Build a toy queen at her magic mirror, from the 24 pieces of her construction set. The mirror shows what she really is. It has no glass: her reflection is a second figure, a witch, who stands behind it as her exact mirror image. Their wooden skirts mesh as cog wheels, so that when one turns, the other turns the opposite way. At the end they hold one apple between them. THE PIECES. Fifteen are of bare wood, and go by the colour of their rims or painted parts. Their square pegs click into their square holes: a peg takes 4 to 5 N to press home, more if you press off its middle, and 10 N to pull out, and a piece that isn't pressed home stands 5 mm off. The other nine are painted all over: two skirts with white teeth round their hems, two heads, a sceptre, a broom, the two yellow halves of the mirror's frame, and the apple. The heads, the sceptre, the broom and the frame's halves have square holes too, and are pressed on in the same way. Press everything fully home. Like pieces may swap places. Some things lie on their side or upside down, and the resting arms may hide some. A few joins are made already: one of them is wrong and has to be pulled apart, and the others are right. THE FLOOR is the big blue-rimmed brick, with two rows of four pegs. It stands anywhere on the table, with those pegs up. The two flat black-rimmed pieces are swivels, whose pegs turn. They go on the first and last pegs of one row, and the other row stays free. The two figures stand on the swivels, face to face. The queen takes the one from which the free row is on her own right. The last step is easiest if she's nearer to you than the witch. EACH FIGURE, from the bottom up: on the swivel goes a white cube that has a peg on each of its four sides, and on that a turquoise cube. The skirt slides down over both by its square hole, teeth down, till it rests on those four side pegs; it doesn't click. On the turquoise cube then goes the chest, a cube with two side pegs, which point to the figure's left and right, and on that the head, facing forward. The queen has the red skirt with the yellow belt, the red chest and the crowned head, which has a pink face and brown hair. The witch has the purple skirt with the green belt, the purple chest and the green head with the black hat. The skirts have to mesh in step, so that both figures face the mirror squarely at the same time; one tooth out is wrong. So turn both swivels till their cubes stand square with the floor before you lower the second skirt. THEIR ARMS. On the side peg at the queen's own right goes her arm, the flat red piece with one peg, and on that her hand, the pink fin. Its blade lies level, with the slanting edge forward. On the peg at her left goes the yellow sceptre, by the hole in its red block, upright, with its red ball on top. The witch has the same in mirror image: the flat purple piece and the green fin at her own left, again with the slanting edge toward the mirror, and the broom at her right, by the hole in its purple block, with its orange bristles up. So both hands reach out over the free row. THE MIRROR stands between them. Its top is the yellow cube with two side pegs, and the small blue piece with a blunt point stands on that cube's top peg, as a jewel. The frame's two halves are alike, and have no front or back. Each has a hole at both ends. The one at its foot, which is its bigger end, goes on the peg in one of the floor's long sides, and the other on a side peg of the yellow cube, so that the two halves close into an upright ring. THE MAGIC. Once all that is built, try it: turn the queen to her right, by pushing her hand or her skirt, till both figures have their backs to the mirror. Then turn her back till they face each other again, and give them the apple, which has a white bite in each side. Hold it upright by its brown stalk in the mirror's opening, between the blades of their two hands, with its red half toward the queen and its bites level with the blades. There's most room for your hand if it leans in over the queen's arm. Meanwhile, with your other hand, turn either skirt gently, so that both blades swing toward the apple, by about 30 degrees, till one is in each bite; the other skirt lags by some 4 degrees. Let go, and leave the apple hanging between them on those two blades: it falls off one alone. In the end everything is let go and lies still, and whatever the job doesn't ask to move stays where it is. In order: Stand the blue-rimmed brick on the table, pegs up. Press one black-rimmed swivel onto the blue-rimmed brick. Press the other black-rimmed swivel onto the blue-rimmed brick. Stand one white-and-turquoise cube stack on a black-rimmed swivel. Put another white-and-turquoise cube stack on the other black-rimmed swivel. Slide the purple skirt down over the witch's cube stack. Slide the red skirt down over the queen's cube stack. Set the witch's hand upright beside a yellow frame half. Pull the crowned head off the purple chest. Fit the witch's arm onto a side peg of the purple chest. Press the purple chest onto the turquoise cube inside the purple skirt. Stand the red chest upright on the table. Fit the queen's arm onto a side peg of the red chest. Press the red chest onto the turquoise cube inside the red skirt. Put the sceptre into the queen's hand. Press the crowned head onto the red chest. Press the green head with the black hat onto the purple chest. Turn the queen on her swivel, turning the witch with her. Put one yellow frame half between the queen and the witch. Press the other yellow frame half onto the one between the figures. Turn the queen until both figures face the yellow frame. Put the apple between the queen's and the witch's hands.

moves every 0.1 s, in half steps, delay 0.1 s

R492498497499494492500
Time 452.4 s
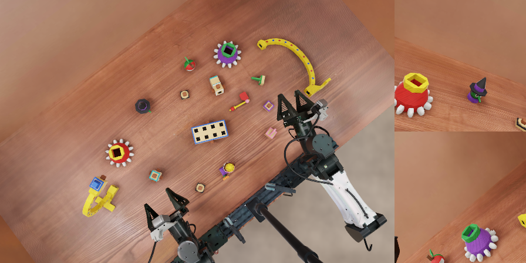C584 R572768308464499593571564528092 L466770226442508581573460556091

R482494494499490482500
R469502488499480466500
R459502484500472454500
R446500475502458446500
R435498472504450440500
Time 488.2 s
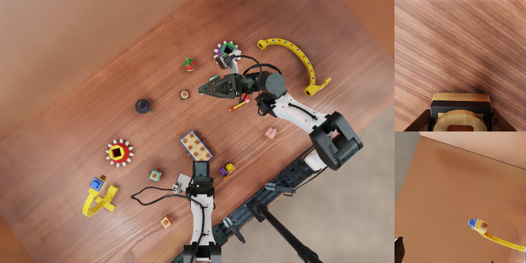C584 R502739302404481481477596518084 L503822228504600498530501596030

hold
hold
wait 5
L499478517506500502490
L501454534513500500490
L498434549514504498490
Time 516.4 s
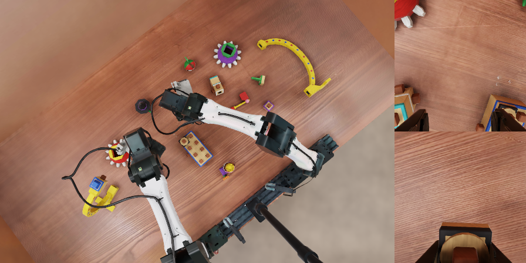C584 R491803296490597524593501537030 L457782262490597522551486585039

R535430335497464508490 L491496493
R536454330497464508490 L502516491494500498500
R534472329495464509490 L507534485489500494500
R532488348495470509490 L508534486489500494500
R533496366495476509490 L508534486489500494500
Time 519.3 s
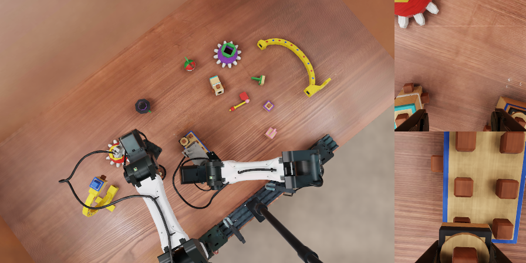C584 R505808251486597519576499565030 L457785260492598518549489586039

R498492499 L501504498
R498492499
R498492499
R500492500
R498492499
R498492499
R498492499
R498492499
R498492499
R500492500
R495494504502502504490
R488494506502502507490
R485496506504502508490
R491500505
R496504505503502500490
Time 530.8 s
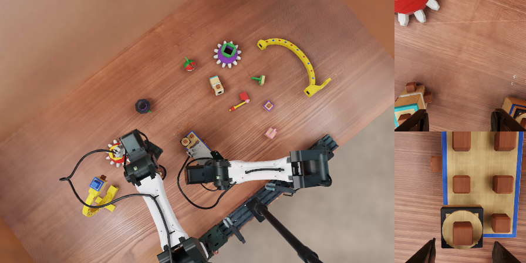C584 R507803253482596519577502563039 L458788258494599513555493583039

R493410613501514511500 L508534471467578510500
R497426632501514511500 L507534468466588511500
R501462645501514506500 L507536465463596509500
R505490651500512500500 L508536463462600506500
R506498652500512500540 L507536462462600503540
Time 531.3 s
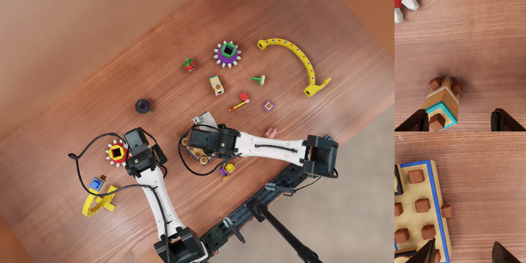C584 R512796280487597520587502549039 L460795252494600495588507546039

R509506654498510499540 L505536464463602499540
R512506651500510500527 L505536464462600496528
R509500649500510503509 L504536465462598493509
R503504626500506503500 L502536468468586493500
R499508608502502504500 L499536472475574493500
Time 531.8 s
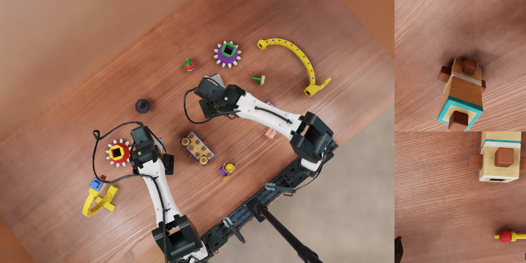C584 R518801310492598518593501536087 L462803245492597478599506489087

R494508573 L496530476482554496500
R489508550504496505500 L494524482487538497500
R481496534505496506500 L493514492493522499500
R476490527507496508500 L495508496496514502500
R484492521505498504500 L493502499498508503500
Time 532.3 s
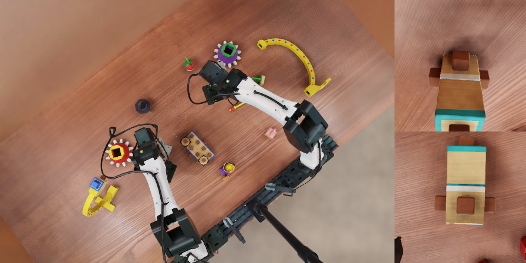C584 R520805316494599515594500535087 L462807242490596472595500467087

R493498515503498502500 L493498499498506503500
R492498517 L494498501499506504500
R492496517 L494498501
R492496517 L494498501
R492496517 L496498499
R492496517 L496498499
R492496517 L497498500
R492496514 L497498500
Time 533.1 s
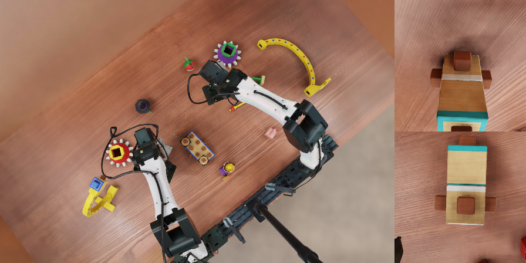C584 R520805317494599515593500536087 L462807242489595472594501466087

R490496513 L497498500
R491494511 L497498500
R491492511 L497498500
R491492511 L497496500
R490492510
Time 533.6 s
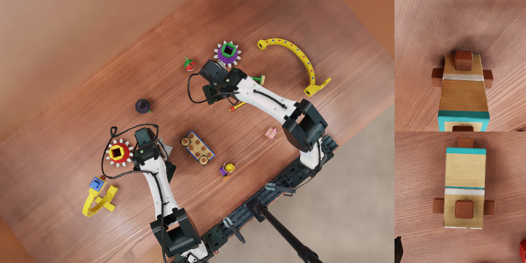C584 R520806317494599515593500536087 L461807242488595472594501465087

R490492510
R490492510
R490492510
R490490510
R494492508
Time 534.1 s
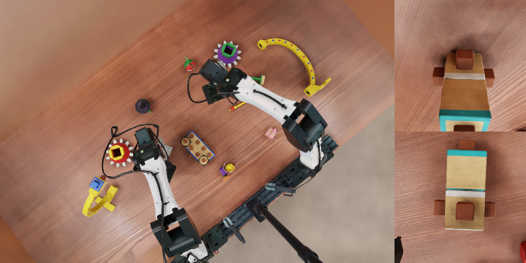C584 R520805318493599516593501536087 L461807242488595472594502465087

R496496505
R498496503
R498496503
R498498503
R499496504
R500498503
R498498503
R498496503
R498516503504500501500 L499516494501500498500
R496534502507500501500 L501534488500500497500
R505558504507500498500 L502554478
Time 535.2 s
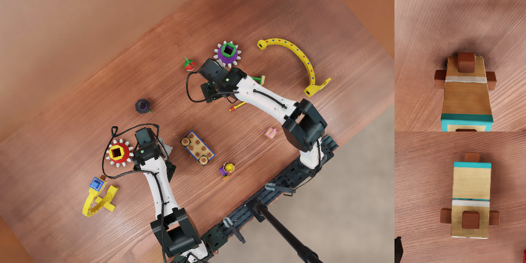C584 R516805320488597520593504536087 L461809242487595473593502464087

R521580499503500490500 L501562476
R524578498501502488500 L500560477
R524566496499500489500 L496554476494498495500
R522542494499500492500 L496540479494498495500
R521526493499500492500 L496528482494498495500
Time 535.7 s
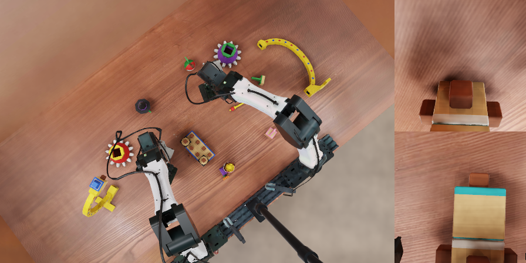C584 R516816322488597522593503536087 L461818240487596474593503463087

R521516493499500492500 L498518486495498496500
R518514494501502493500 L497516490
R518514494501502493500 L499516489495496496500
R518514494499502494500 L499516489495496496500
R518514494498500493500 L497516490495496496500
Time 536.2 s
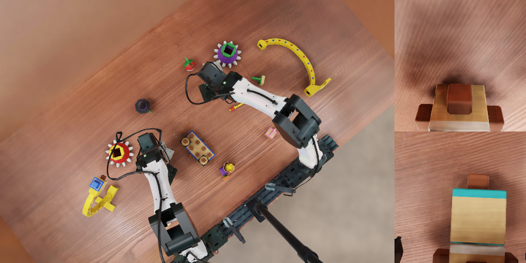C584 R516816322488597522593503536087 L461818240487596474593503462087

R519514492498500493500 L499516489495496496500
R517514491498502493500 L499516489495496496500
R517514491498502493500 L499516489495496496500
R517514491498502493500 L499516489495496496500
R517514491498500493500 L499516489495496496500
R517514491498500493500 L497514490
R517514491498502493500 L499508494
R517514491498502493500 L501504498
R517514491498502493500
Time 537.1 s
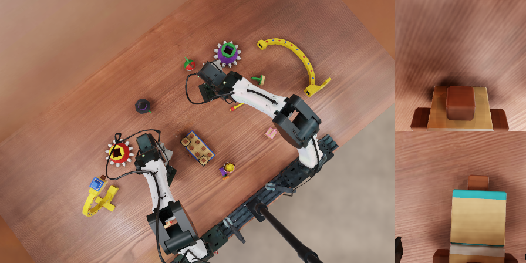C584 R516816322489597522593502536087 L461820239488595472593501464087

R517514491498500493500
R519514492498500493500
R517514491498500493500
R516514492498502493500
R517514491498502493500
R516514492498502493500
R516512492498500493500
R516512492498500493500
R516512492499500494500
R516512492499502494500
R516512492498502493500
R515510494
R515510494
R515508494
R515508494
R515506491
R513504490501500496500
R517502488
R518500486
R514496488
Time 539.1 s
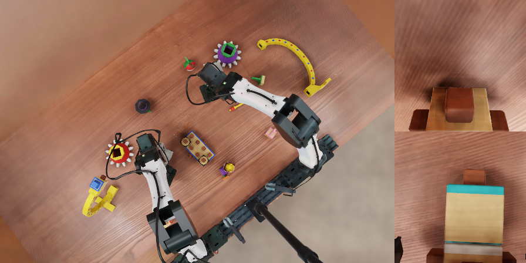C584 R518818321491597521593501536087 L461820239488595472593501464087

R509490495
R506496495
R505500496502502497500
R505500496
R507500498
R507500498
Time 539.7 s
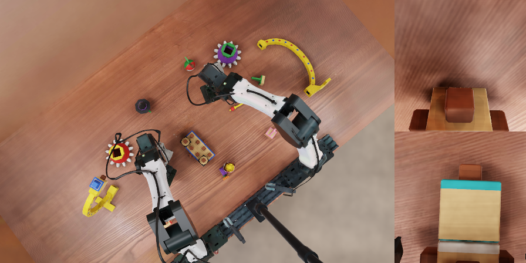C584 R518818321491597522593500536087 L461820239488595472593501464087

R505500496
R505500496
R505500496
R505500496
R505500496
R505500496
R505500496
R505500496
R505500496
R504500495
R504500495
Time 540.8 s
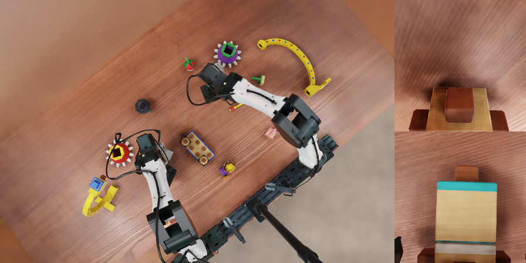C584 R518818321492597523594500535087 L461820239488595472593501464087

R504500495
R502500494
R502500494
R501500496
R501500496
R501498496
R501498496
R501500496
R501500496
R501498496
R501498496
R501498496500498500460 L500500500500500500460
R501498496500498500460 L500500500500500500460
R501498496500498500460 L498500499500500500460
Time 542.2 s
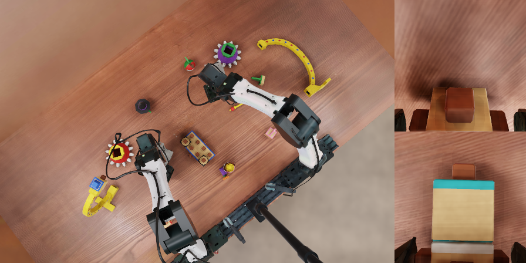C584 R519818321493597522594499535054 L461820239488595472593501464054

R500498497500498500460 L500500500500500500460
R500498497500498500460 L500500500500500500460
R500498497500498500460 L500500500500500500460
R500498497
R500498497
R500498497
R500498497
R500498497
R500498497
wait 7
L493474515508500503490
L488448531514502505490
L498432544515504507490
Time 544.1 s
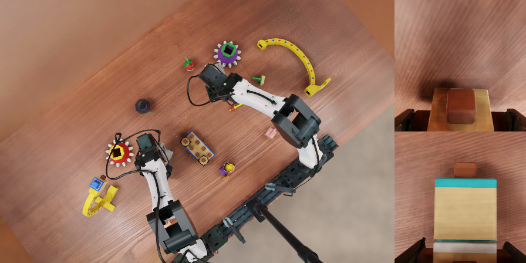C584 R519818321493597523594499535053 L461819239488595472593501464053

L511420551516508505490
L533422561513516503490
L556428574510522500490
L577430593510528497490
L590436603511532496490
